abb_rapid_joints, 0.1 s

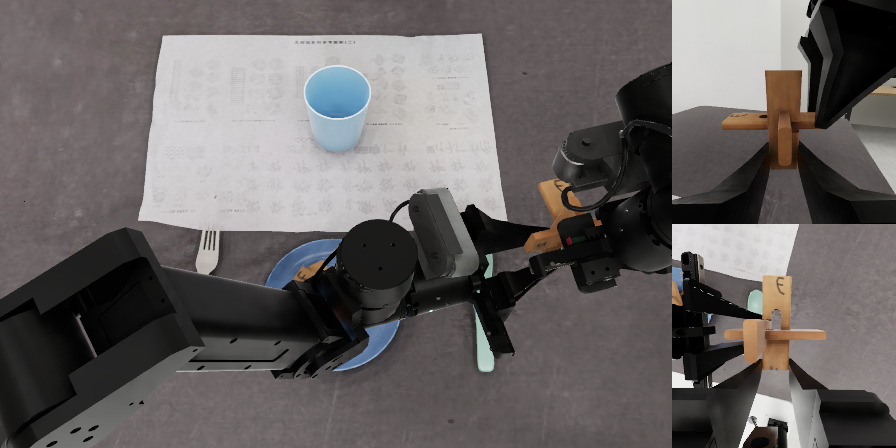R joints 13 73 68 -73 -1 -2, 236 -247 158, 19 6 -98, 25 -97 -1, 27. L joints -59 127 65 61 16 0, 265 -217 122, 27 -96 -1, -96 -27 1, 27. Camera -7 -15 712, 45 -1 -89, -1 -100 1
T_ROB_R: MoveAbsJ [12.9,73.1,68.0,-72.7,-0.8,-1.8], vmax, fine, tool0;
T_ROB_R: g_MoveTo 27.3;
T_ROB_L: MoveAbsJ [-59.3,127.3,65.4,61.0,16.3,0.0], vmax, fine, tool0;
T_ROB_L: g_MoveTo 27.2;

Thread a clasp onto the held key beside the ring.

T_ROB_R: MoveAbsJ [12.8,73.3,68.2,-72.6,-0.9,-2.0], vmax, fine, tool0;
T_ROB_R: g_MoveTo 0.0;
T_ROB_L: MoveAbsJ [-59.0,127.4,65.9,60.2,17.2,0.0], vmax, fine, tool0;
T_ROB_L: g_MoveTo 0.0;
